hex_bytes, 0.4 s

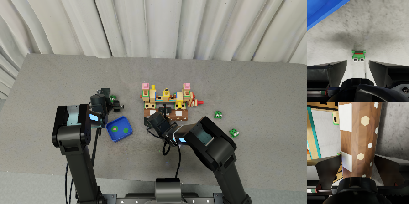R 42 887 350, 4 70 71, 0 71 -70, 62. L -249 892 428, 3 71 70, -100 0 4, 48. Camera 936, -2 90 43, 100 2 0

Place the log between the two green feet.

805801800800800800C1480080080080080080069E
